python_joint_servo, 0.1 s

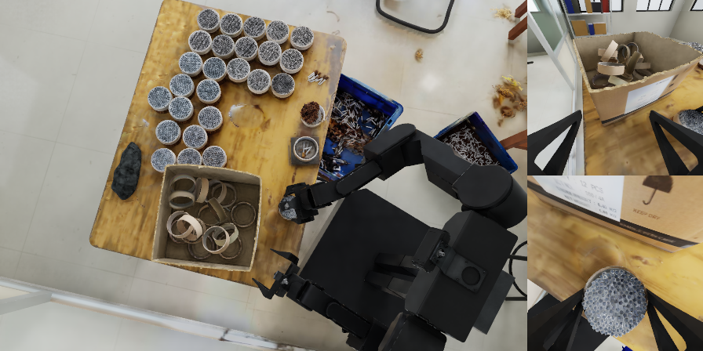R joints -32 19 65 -98 -35 -16 64, 391 28 37, 35 39 -85, 75 -67 0, 81. L joints -14 -5 2 124 5 1 -41, 366 231 137, 93 1 -37, 0 -100 -1, 99. Camera 405 178 1413, 9 -14 -99, -85 -53 0
right.servo_j([-0.562, 0.324, 1.142, -1.719, -0.614, -0.287, 1.116])
right.gripper.move(0.081)
left.servo_j([-0.252, -0.095, 0.040, 2.166, 0.094, 0.020, -0.718])
left.gripper.move(0.099)

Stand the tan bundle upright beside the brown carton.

right.gripper.move(0.066)
left.servo_j([-0.246, -0.092, 0.036, 2.169, 0.089, 0.021, -0.726])
